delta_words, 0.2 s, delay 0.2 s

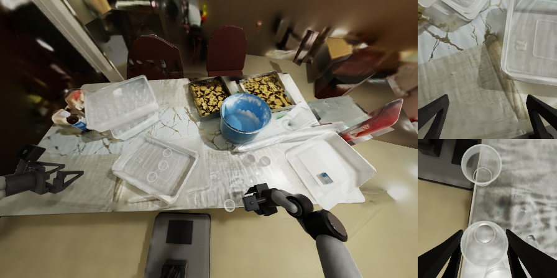R 162 564 -8, -47 88 -9, -19 0 98, 47. L -528 434 94, 16 85 51, 96 0 -29, 89. Base. Camera 621, -2 89 45, 100 2 0

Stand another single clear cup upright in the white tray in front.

R left 25 up 76 away 21 cw 5 tipright 1 close 2 L right 0 open 1 B500500499
